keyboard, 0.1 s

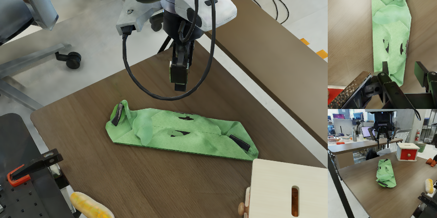R 35 652 590, -2 100 -8, 14 8 99, 45. Camera 809, 0 78 62, 100 0 0

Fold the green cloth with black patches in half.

esc
